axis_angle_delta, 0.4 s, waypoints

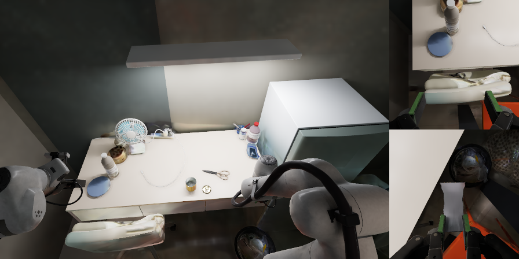R 377 -385 816, -1 -2 -100, -86 -51 2, 29. L 350 436 1124, 47 0 -88, -2 -100 -1, 91. Camera -113 -42 1866, 70 -4 -71, -7 -100 -2

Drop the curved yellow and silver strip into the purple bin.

right position: -6.6 -5.1 -0.7; rotation: 0.02 -0.05 -1.00 26.0; gripper: 1.0
